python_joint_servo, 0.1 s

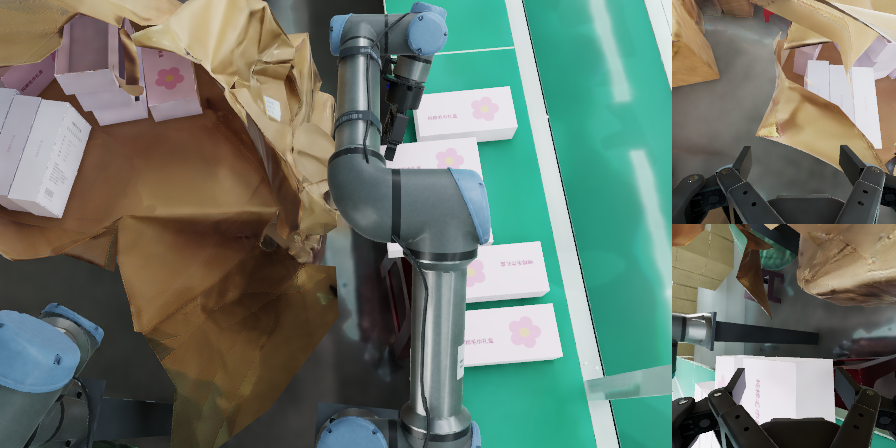R joints -86 -151 -43 -129 106 266, 611 -321 45, -78 22 -58, 61 10 -78, 88. L joints -24 -66 -102 -88 65 61, 372 540 426, 48 3 -87, 3 -100 -2, 87. Camera 55 -333 1228, 31 9 -95, 10 -99 -6
right.servo_j([-1.495, -2.630, -0.755, -2.254, 1.852, 4.637])
right.gripper.move(0.088)
left.servo_j([-0.412, -1.149, -1.780, -1.531, 1.126, 1.065])
left.gripper.move(0.087)

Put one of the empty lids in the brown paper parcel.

right.servo_j([-1.495, -2.629, -0.778, -2.232, 1.851, 4.636])
